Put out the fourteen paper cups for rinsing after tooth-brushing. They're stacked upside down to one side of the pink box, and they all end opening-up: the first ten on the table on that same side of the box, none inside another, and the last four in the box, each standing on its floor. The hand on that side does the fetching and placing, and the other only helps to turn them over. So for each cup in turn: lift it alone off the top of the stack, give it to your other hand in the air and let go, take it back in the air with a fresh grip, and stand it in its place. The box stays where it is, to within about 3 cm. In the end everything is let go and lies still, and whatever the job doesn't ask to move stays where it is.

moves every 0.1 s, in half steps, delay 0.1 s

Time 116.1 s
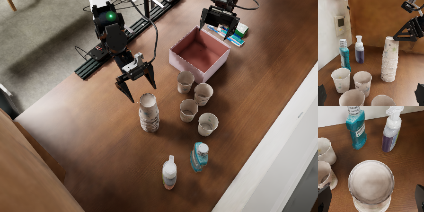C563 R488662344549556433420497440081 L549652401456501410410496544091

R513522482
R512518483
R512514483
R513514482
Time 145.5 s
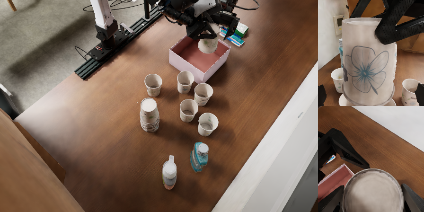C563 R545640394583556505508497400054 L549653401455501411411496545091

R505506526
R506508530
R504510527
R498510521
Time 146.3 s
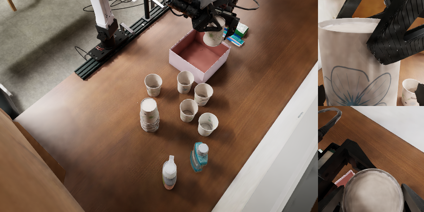C563 R550639401583556504507497400054 L549653401455501411411496545091

R491514514
R488514508
R487514507
R487514507
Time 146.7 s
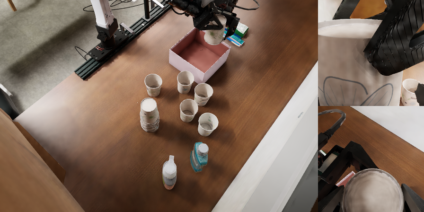C563 R550639402583556504507497400054 L549653401455501411411496545091

R487514507
R487514507
R490508507
R491498505
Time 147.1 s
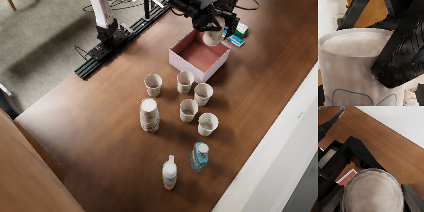C563 R550642403582557504506498400054 L549653401455501411411496545091

R494496503
R497498503
hold
R500504500
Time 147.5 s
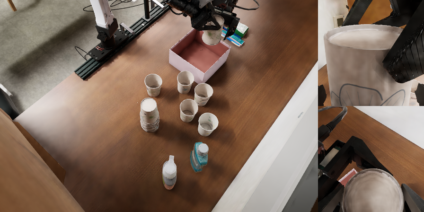C563 R549641403582557504506497400054 L549653401455501411411496545091

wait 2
L499500501500500500495
L500500500500500500495
L500500500500500500490
L500502500500500500490
L500502500500500500490
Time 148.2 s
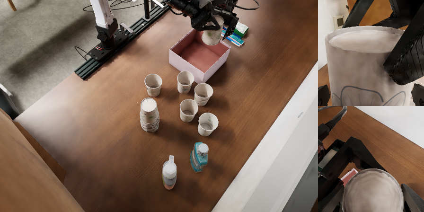C563 R549641403582557504506497400054 L549652401455501411411496545079

L500502500500500500490
L500500500500500500490
L500502500500500500490
L500500500500500500490
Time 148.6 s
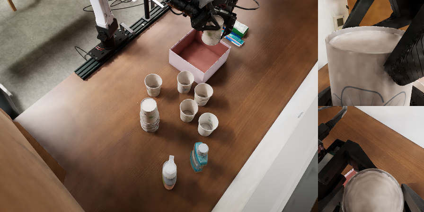C563 R549641403582557504506497400054 L549652401455501411411496545068

L500502500500500500490
L500500500500500500495
R501500501500500500539 L500502500501500501495
R500500500500500500539 L500502500500500500495
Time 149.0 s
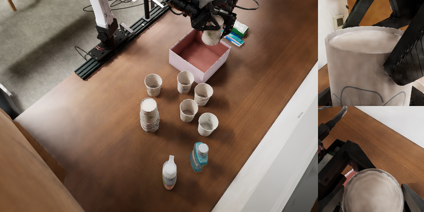C563 R549641403582557504506497400071 L549652401455501411411496545067

R476484498500500500520 L500502500500500500505
R452466499
R443448499
R441438496492506483500
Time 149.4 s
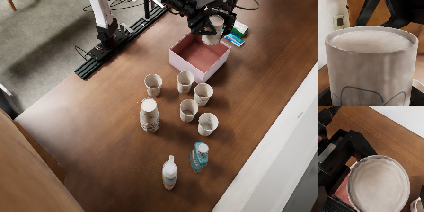C563 R545642404579561506506501400092 L549652401455501411411496545067

R443448501491512476500
R455482507491522470500 L501502501522500543500
R467512506494532470500 L500502500542500585500
R476538504498540472500 L499502501559500618500
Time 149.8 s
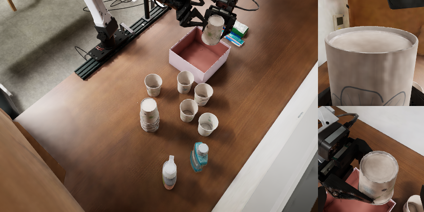C563 R537634405589546498501494400092 L549652401455501411411487544067

R480548505499544473500 L499504501570500635500
R479548498501546472500 L499506501574500642500
R476544492499550470500 L499506501575500646500
R476544489499552470500 L500506503577500648500
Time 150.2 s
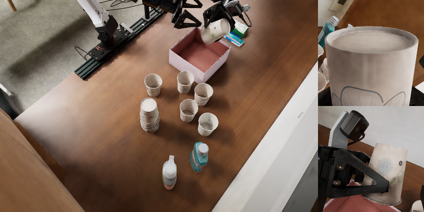C563 R535641411595525481483492402092 L550653401455501411446420526067

R476544487499554470500 L500506503578500649500
R492542472499550476500 L500506503578500649500
R507542461501546480500 L499506501577500651500
R520538454502534493500 L499504501557500609500
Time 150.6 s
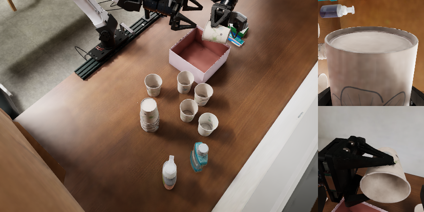C563 R535645413594507466466495406092 L549655401455502411505400496067

R519534459503524503500 L499504501536500567500
R518514467501516501500 L500504503519500534500
R518494472502512496500 L500504503511500517500
R518480475500510492500 L500504503507500510500
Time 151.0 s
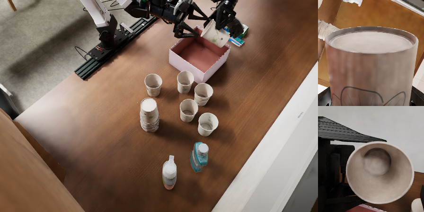C563 R539653410590510458459494409092 L549656401455502411539411478067

R516474474500508492500 L499504501504500507500
R516474474500508492500 L499504501
R518476475499508493500 L499504501
R518476478499506493500 L499504501
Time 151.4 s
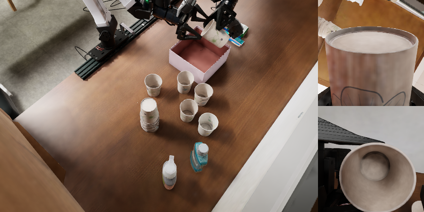C563 R542653408590510457457495410092 L549656401455502411542412476067

R512476481499506493500 L500504503
R506476483499506493500 L500504503
R505478487499506493500 L499504501
R505478487499504493500
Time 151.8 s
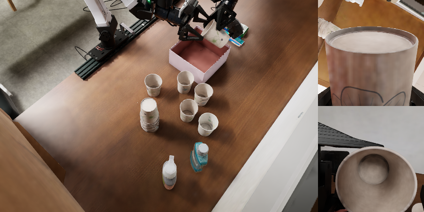C563 R542653407589510456456495410092 L549656401455502411543413476067

R503478486499504493500
R503476486499504493500
R503482492500504494500
R503488494
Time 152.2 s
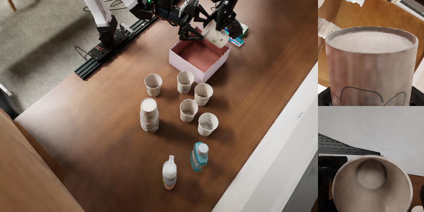C563 R543651406589507455456495411092 L549656401455502411543413476067

R500496497
hold
hold
R499498499500502500495
R499498499500502500495
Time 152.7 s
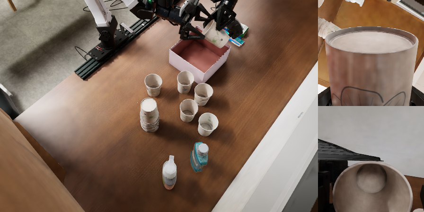C563 R543651406589507455455496411091 L549656401455502411542413476067

R499498499500502500490
R499500499500500500490
R500500500500500500490
R500500500500500500490
